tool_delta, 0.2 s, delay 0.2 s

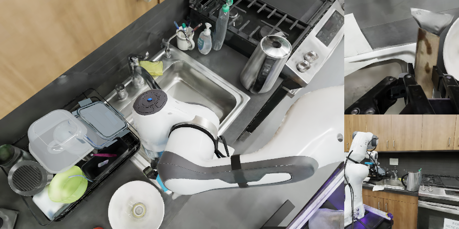R -9 706 150, 10 98 -19, -81 -3 -58, 30. Camera 977, 1 89 45, 100 -1 0

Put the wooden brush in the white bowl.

R518561496497507507470
